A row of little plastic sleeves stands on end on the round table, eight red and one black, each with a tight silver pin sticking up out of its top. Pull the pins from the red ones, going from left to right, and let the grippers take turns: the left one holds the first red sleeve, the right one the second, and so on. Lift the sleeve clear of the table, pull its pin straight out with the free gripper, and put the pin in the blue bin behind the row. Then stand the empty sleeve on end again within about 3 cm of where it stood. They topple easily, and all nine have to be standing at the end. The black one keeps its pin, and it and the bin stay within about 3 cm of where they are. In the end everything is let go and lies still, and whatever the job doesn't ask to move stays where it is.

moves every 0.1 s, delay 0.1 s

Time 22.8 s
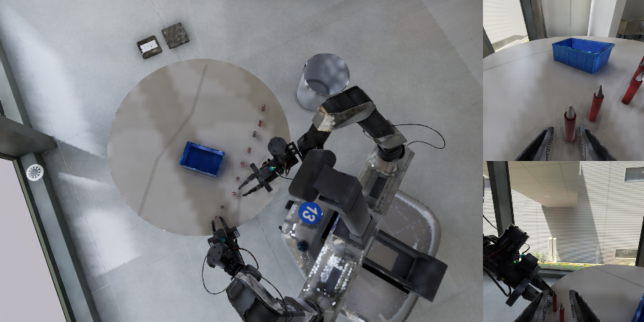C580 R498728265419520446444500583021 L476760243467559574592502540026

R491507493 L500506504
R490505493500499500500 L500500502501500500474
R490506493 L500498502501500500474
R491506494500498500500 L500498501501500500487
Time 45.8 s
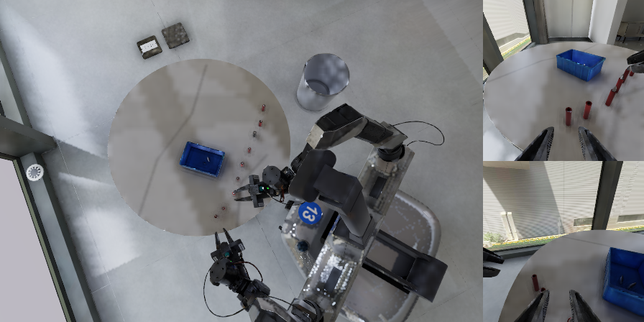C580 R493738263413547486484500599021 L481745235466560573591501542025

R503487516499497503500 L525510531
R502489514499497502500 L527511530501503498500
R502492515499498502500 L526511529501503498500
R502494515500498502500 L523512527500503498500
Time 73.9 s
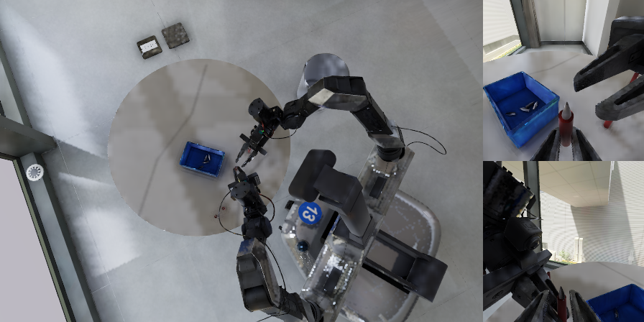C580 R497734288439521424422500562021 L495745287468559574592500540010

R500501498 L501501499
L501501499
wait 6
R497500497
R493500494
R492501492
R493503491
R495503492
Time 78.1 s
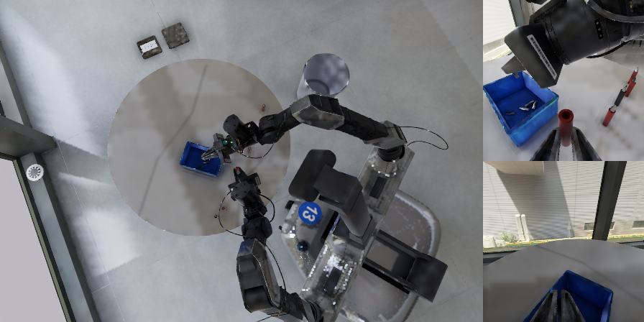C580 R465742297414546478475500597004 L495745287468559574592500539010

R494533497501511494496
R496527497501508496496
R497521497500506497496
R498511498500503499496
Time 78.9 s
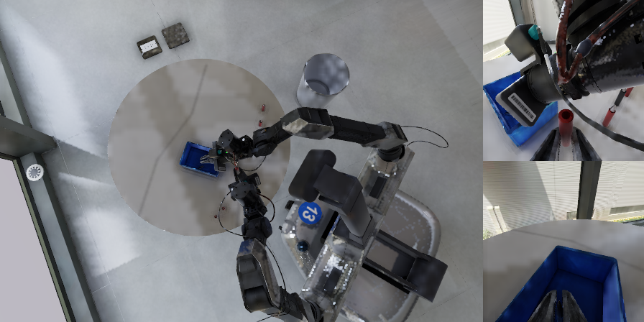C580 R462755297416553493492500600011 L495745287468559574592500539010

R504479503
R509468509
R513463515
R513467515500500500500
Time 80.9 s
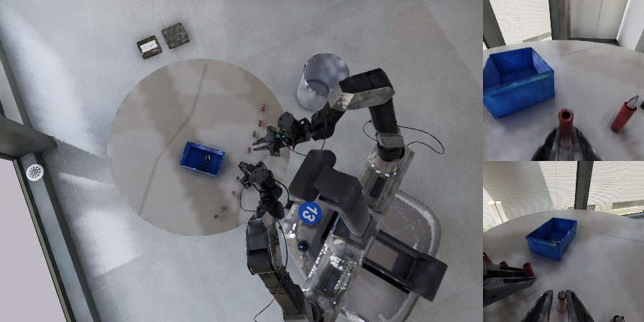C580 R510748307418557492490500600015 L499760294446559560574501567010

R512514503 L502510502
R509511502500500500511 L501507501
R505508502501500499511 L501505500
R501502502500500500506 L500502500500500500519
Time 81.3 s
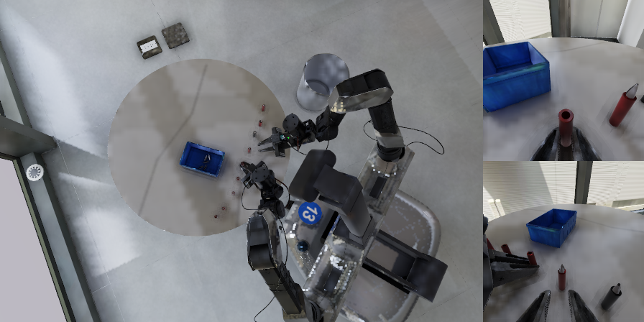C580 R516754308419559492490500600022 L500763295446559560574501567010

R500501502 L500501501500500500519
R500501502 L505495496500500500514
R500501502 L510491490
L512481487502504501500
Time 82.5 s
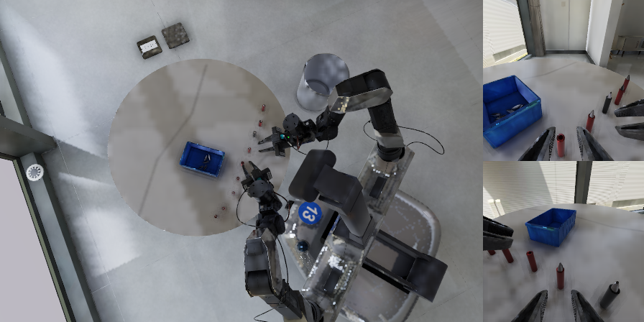C580 R516754308419558492490500600025 L504746292461551577589500545022

L489482503503503502500
L492486503502503501500
L493488502502502500500
L494488502502502501500
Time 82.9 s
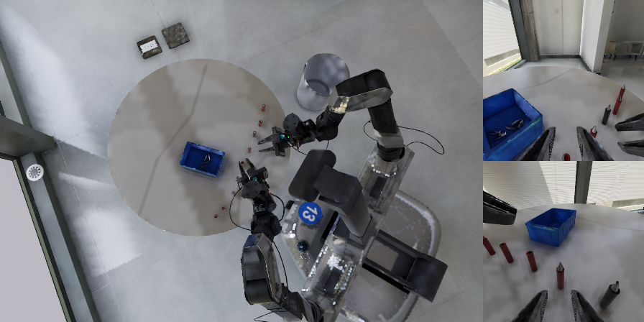C580 R516754308419558492490500600025 L501739293466547581592500539022

L494490502501502501500
L495491502502502501500
L495491502502502501500
L495492501
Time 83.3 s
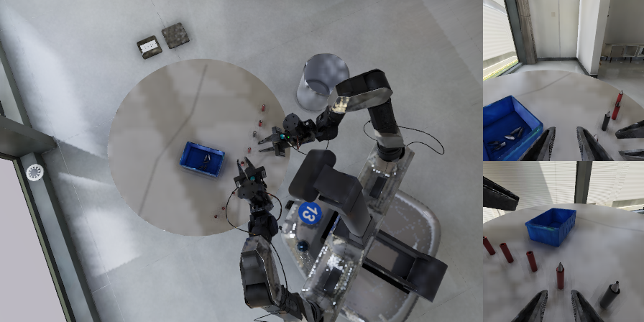C580 R516754308419558492490500600025 L500736294468545583593500536022

L496494501
L497496500
L499498500
hold
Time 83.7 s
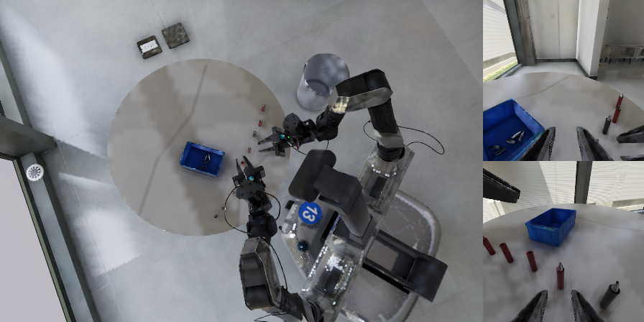C580 R516754308419558492490500600025 L499735294468545584593500536022

L499498500
hold
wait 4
R492507499 L500500501501502500500
R483514498 L500500502501504500500
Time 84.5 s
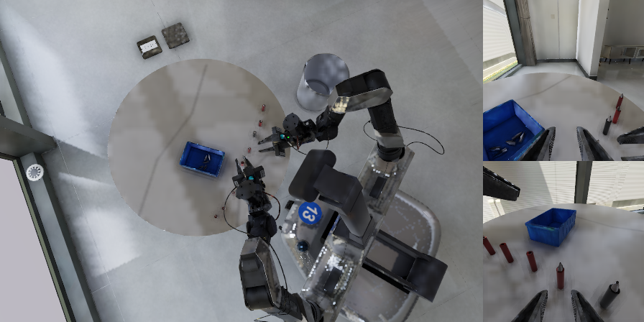C580 R515754308419558492490501600025 L499734294469544584594500535022

R476523498 L499500504503508501500
R473527497 L501499507506512502500
R480522498 L498501504504508502500
R491513498 L498503502503507501500
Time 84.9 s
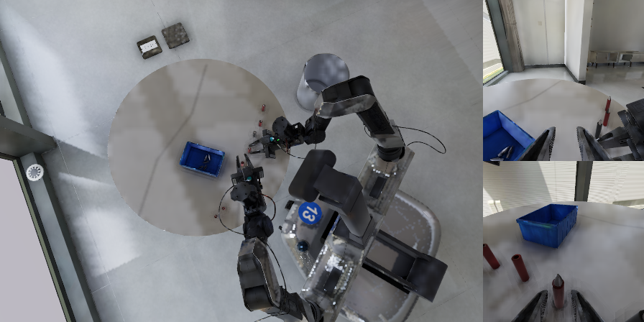C580 R508760308419558492491501600025 L499733296478539589597499524022

R498505499 L501503504504509501500
R499500500501500500475 L499503504504509501500
R499498501501501500475 L499503504504509501500
R500498500500501500488 L499503504504509501500
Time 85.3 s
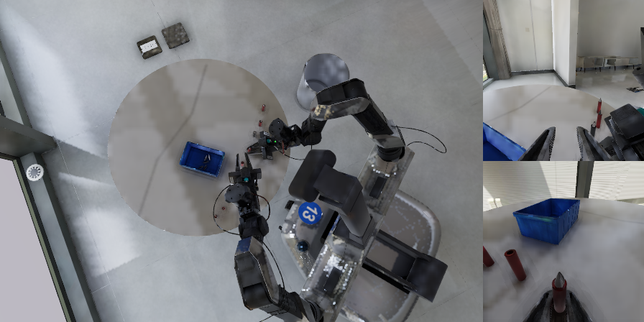C580 R506764307420559492490500600012 L500733298491533594600500510022

R500498499500500500489 L499503505504509500500
R500489499500498500489 L499503505504509500500
R500479499500496500489 L499504505504509500500
R495469499500493501490 L499505504503508500500
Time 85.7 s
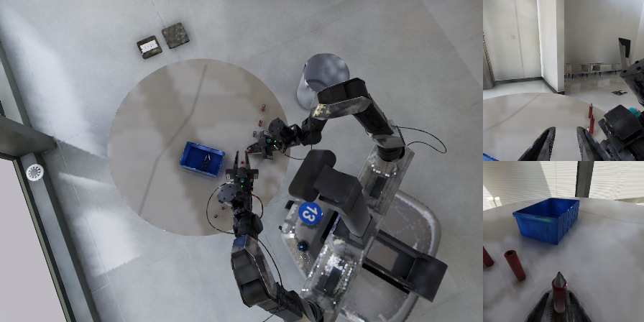C580 R506763307420560492490500600011 L500732299502527596600500498022

R492468499500491502490 L499506504501506500500
R491471500500492502490 L500505503501505500500
R494480501500494501490 L501504502501503499500
R493485501500496501490 L501504502501502499500
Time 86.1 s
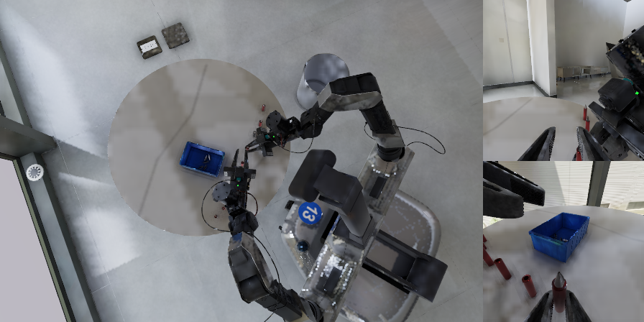C580 R504753306421559482478500598011 L500733301511523597599500488022

R493490501500497500490 L501503502501503500500
R493491500500497500490 L500502502
R494493500500497500490 L500502501
R495494500500497500490 L501502501500502499500
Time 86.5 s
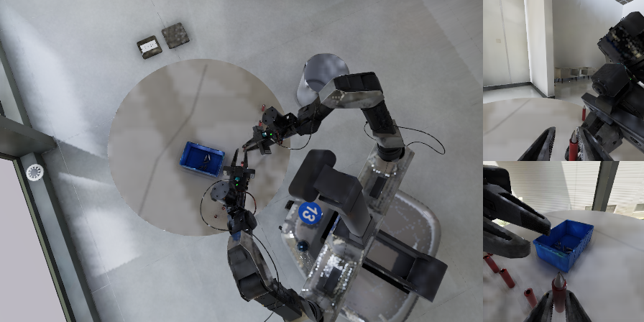C580 R501748305422559477472500596011 L500733301514522597599500486022

R495495501 L502502501
R495495501501498500490 L501502501501502500500
R496496501 L501502501
R498499501
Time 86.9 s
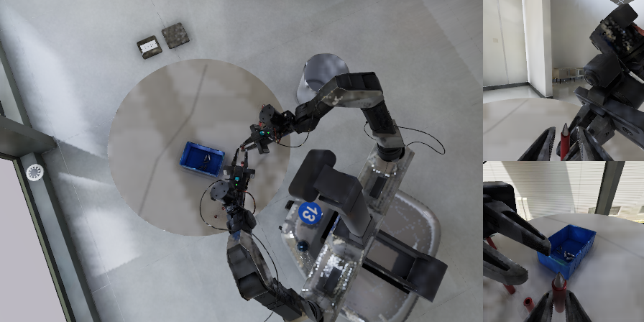C580 R499745305423558475468500595011 L500734302516522596599500484022

hold
R501502500
hold
hold
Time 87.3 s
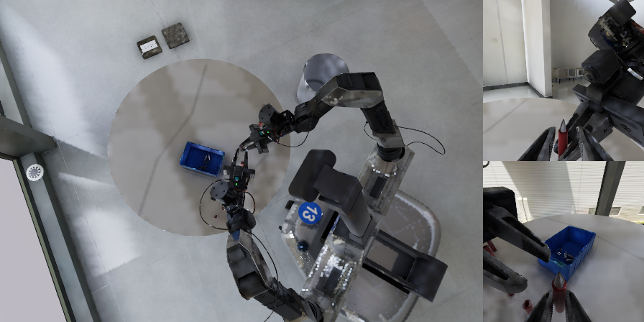C580 R498745305423558474468500595011 L500734302517521596599499483022

hold
L500499505
L499498511
L500500513
L502503512
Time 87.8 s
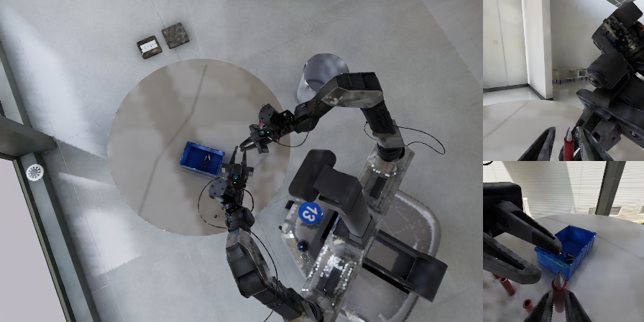C580 R499745305423558474468500595011 L499733304516520597599500483022

L505505510
L505504508
L504505505499501499487
L503506502499500499487
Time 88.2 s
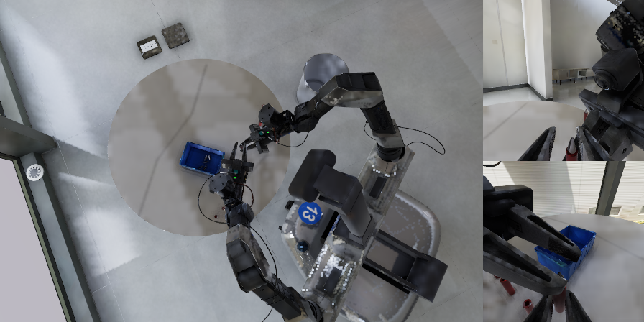C580 R499745305423558474468500595011 L499734307516520597599500483019

L503505501499500500493
L502504500
L501503500499500500491
L501503500499500500491
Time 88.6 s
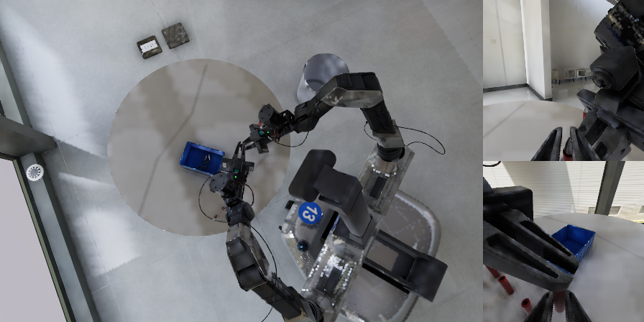C580 R499746306423559475469499595011 L500734308517520596598500482006

L500499500
L500495500
L500487500
L500479500
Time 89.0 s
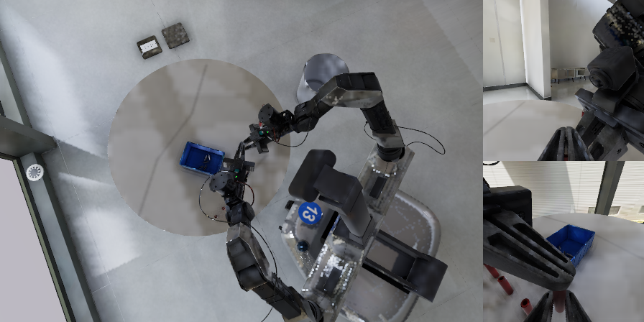C580 R498746305423559475469499595011 L501734308518522596598499482002

L499481500
L499484501503500501499
R500502501 L500489501
L500495500
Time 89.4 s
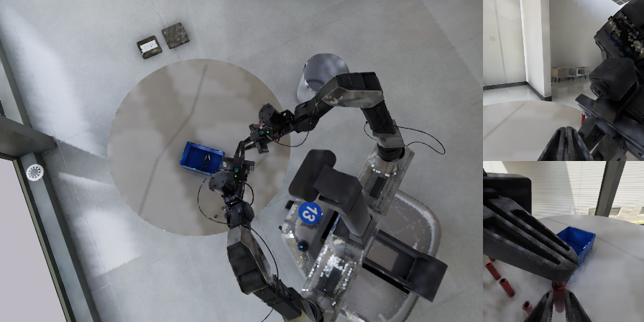C580 R498745305423558474468500595011 L500731308517523596598499482002

L500495500
L500496500
L501498500
hold
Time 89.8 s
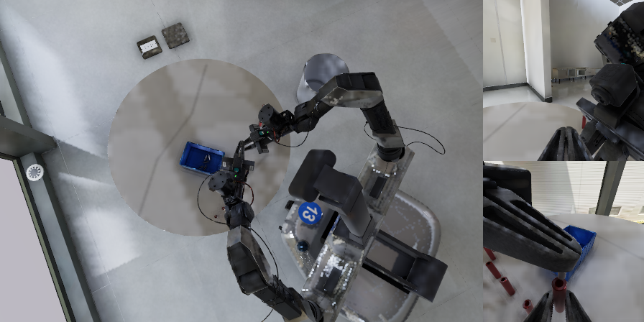C580 R498745305423558474468500595011 L500730308517522596598500483002

hold
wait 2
R502502501 L491504497497498500499
R503505501500502500490 L482507494493497500499
R505508502500503500490 L472512491489495501499
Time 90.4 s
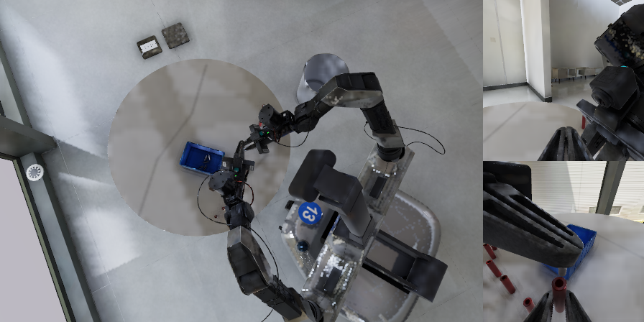C580 R499746305423559474468500595011 L500730307517524596598499483002

R505508502499504500490 L465516489487492502499
R504507502 L474513492490494502499
R505508502500504500490 L476515492489494501499
R506511503500506500490 L472521491485493500499
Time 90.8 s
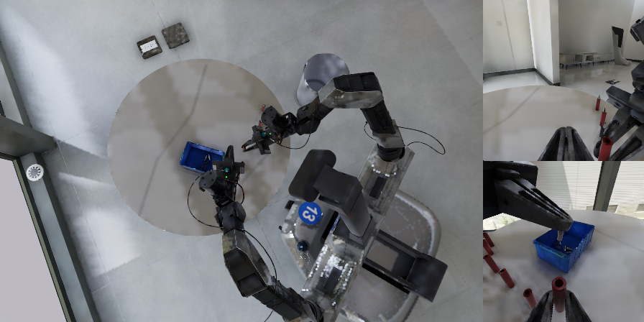C580 R501749306422559477472500596011 L490735304509538592600500490002

R506509500500504500490 L479515493490495500499
R506510500500504500490 L479519495489495500499
R506511501500506500490 L475526493484493500499
R507514499500506499490 L471531495482492499499
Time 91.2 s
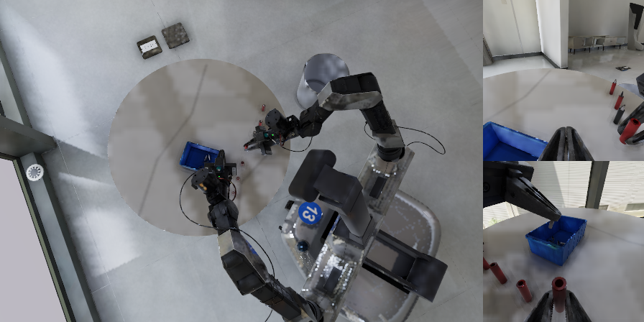C580 R503753307420559484480499598011 L481741302502554584600499498002

R506513498499505500490 L473535496483492499499
R504508497499503500490 L483528499489495499499
R503509498500503499490 L488530501490496498499
R502508499500504500490 L487532503488495498499
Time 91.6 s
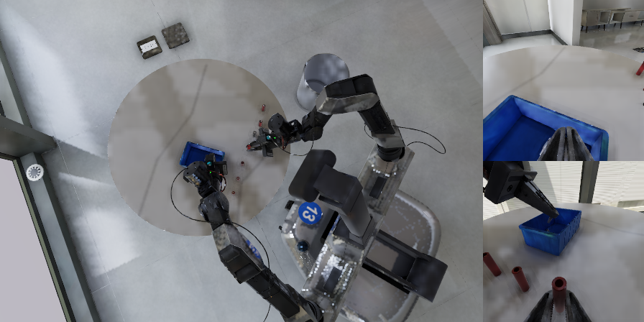C580 R505757308420559489487500599011 L473749301495568573600501507002

R503510498 L489530505490496498499
R503511497499502500490 L495530507492497497499
R501509498 L498523503495498498499
R501508498 L500515501
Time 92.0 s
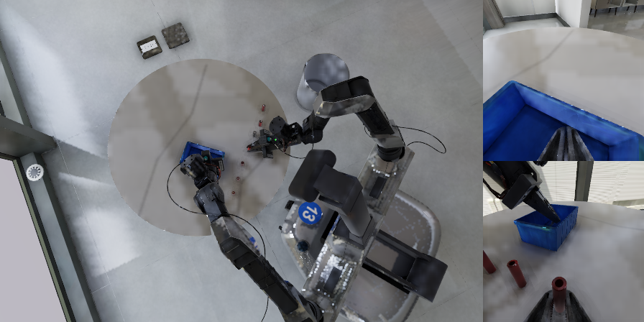C580 R505760308419559492490500600011 L469757303492575565599500512002

R500506499 L501509499498500499515
R500505499 L499503499499500500515
R500505500 L501492496499500500510
R500505501 L504482492
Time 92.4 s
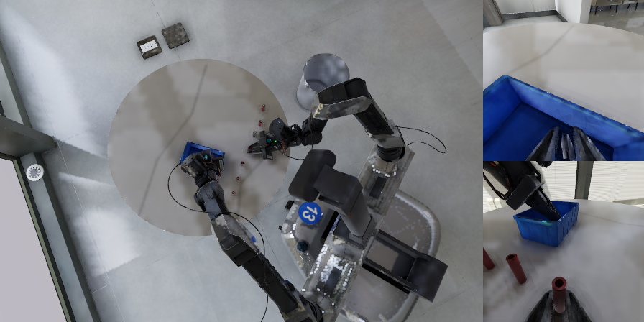C580 R505762307419559493491500600011 L469759304493576564599500512014

R500503500 L513471494
L521465497
L518474500
R500500500500500500517 L522482504502499500507
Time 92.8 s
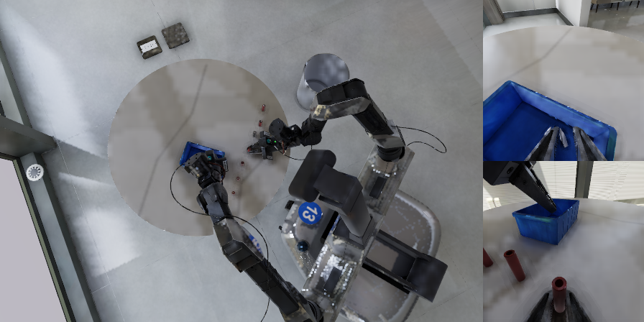C580 R506763307420559493491500600011 L474751301492577563599500512015

R500500500500500500517 L529487507502497500507
R500500500500500500513 L526493506
R508494501 L527493508504498500500
R516488502 L527495511505493501500
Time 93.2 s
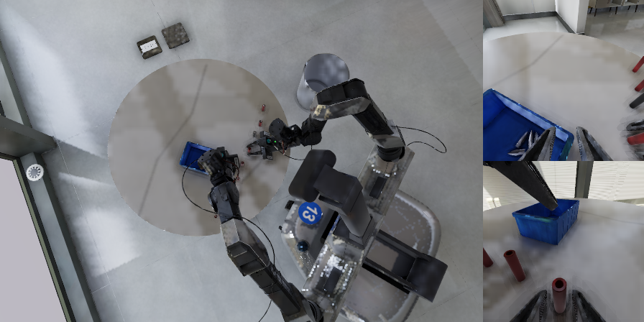C580 R506763307420559493491500600027 L482748303492577564599500514021

R522477505500500501494 L534498511505494500500
R523469507500500502494 L531498512505495501500
R522468507 L525500508503496501500
R521468510499498504500 L522500508504496500500
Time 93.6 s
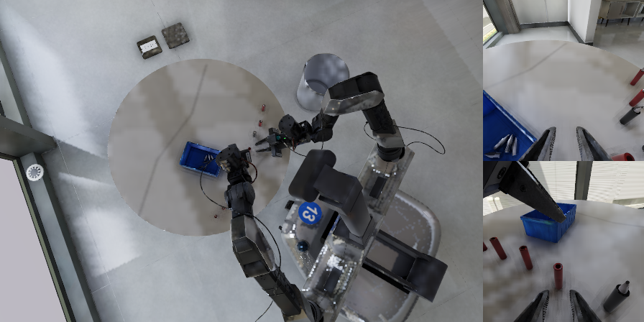C580 R514757309420559493491500600022 L491747307481571568596501526021

R521467511499495505500 L520502509504495500500
R522466516500495505500 L521503508503495501500
R514474513500497504500 L517503506502498501500
R514475515500496506500 L520506508502497500500
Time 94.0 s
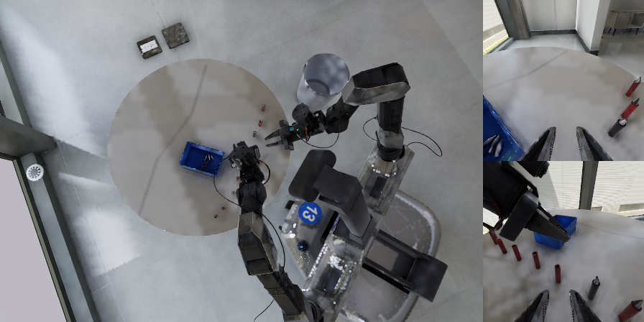C580 R522746312418555486484501599022 L497746310474567570594500534021

R519475516499492507500 L521507510503493501500
R515480516500496505500 L521507508502497501500
R512482516500498505500 L524510509502497501500
R513485513499495505500 L522508510503494502500
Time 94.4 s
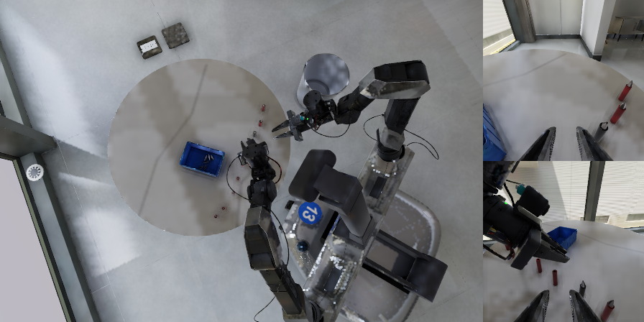C580 R528738316415549478475501597022 L503747313468563571591500541021

R518485520500494505500 L532510515505493502500
R520485524500494506500 L536514517504492502500
R516489522500497504500 L533515514502495502500
R515496521500499503500 L530515513501497501500
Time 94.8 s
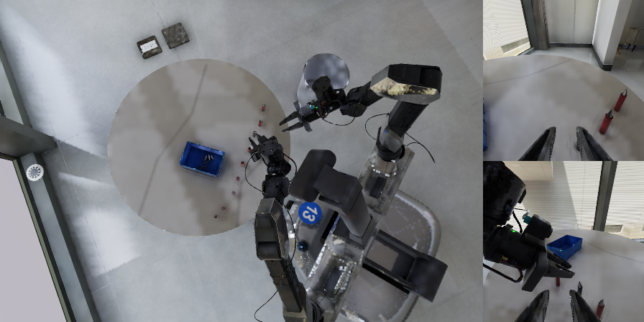C580 R534734320415542467464501593022 L510748317457557570585500552021

R514499517500497503500 L523512512502496501500
R513502517501498502500 L520508512503496501500
R508501513 L516508509
R505503509 L513509507500499501500
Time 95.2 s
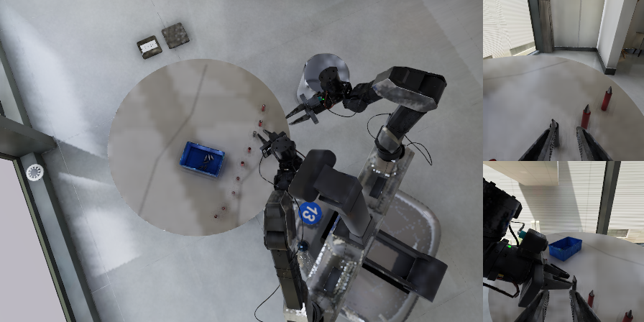C580 R540733326415538463460500592022 L519751322451553569582500558021

R503502505500500501500 L509507507501498501500
R503502504 L509506507
R503503504500499500500 L509506506500499501500
R503503504 L508505505500498501500
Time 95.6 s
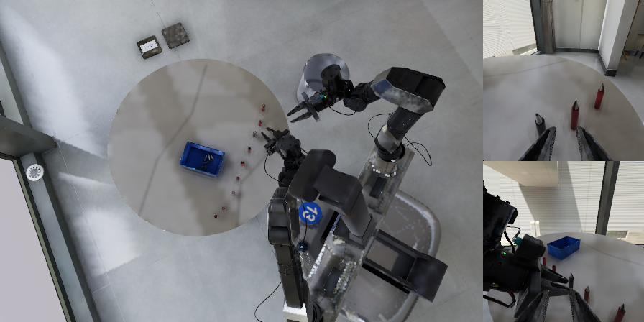C580 R541733328415537463460500592022 L522753324449552569580500559021

R503503504 L508505506
R502502504 L507506505501499501500
R501501502 L505504503
L504504501
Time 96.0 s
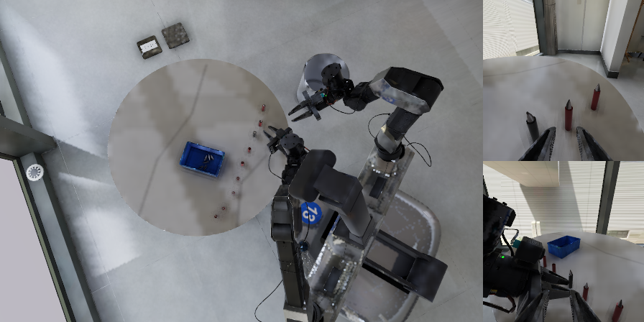C580 R542734329415538462459500591022 L524754326447550568579500562021

L502502501
hold
hold
L495507508
L489513515
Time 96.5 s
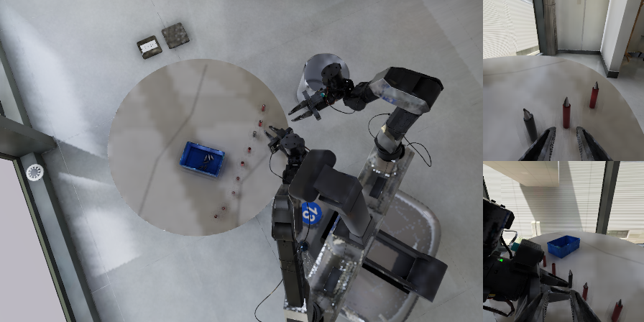C580 R542734329415538462459500591022 L524754326446550568579500562021

L486520518
L484526517
L487523513
L491520509
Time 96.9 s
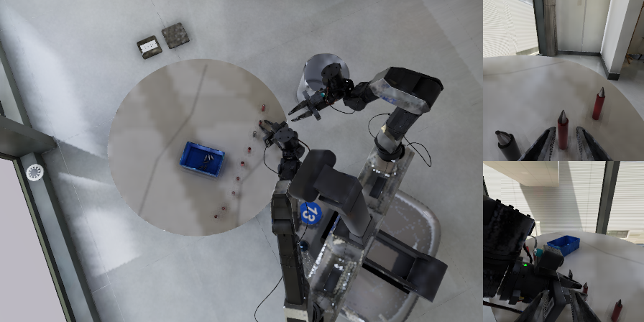C580 R542734330415538462459500591022 L520757333446549569579499562021

L496513505
L498508502
L500504499499501499479
L500502499499501500479
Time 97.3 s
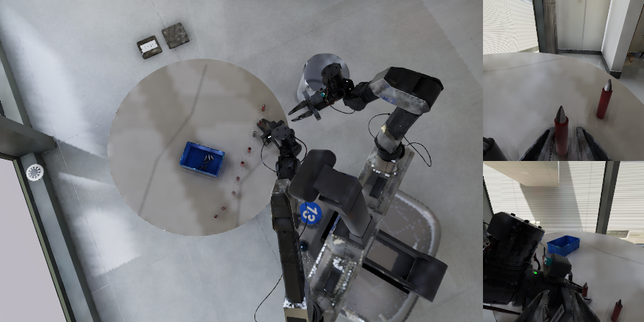C580 R542734330415538462459500591022 L518762335446550568579500562016

L499500499499500500490
L499501498499500500491
L500491498499502500491
L500481498500504500491
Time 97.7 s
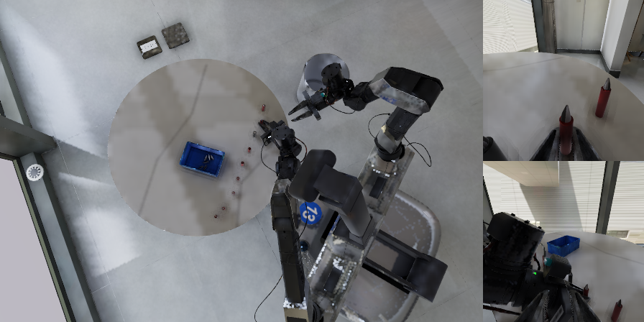C580 R542734330415538462459500591022 L519762335447550568579500561010

L498470491500509500491
L498462484501513499491
L494468487502508499491
R495500491499498501500 L490470484503507500491
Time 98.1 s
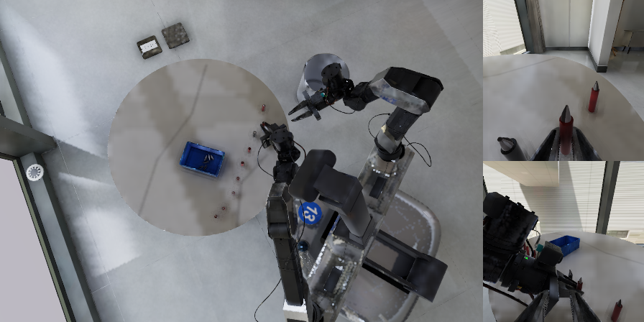C580 R542734330415538462459500591022 L520755331457552573587501550010

R489500483499497502500 L494478479502511500491
R486500475498495502500 L495485472500513500491
R486500471497495502500 L491484471501511500491
R483500468496494503500 L488484468501511500491
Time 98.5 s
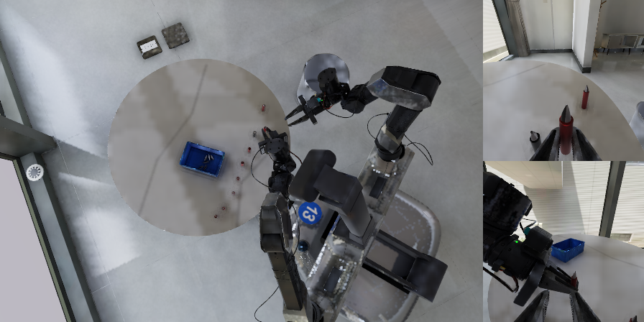C580 R538734324416535460456499590022 L521750324471552581594500534010

R481500465496492504500 L490486465501512500491
R483502467496493503500 L490489467501510500491
R482501467496493503500 L489490467501506501491
R481501467496493503500 L490492467501503501491
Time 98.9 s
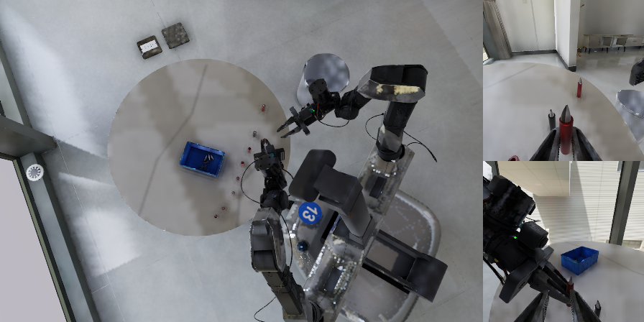C580 R532734314417530453450499587022 L520747313484551584598499519010

R483501470497493503500 L493494470501502500491
R487502476497495502500 L494495476501502500491
R489502481498496501500 L495496482
R490502484499497501500 L495497486
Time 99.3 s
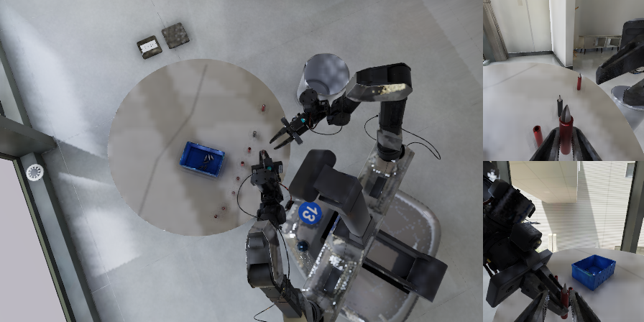C580 R525733303420524445444500583022 L518746302488551586599500514010

R491502487 L497498489
R493502489499498501500 L497499492
R495501490 L498499493
R495500491499498500500 L498500493
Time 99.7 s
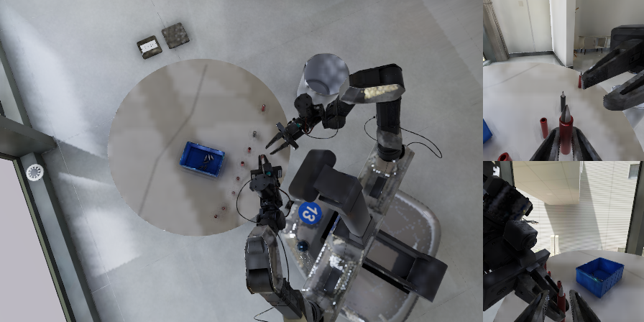C580 R522734300421523444442500581022 L518745298488550586599500514010

R495500491 L498500493
R495500492499499501500 L498500494
R496501493 L498500495
R498501495 L498500497
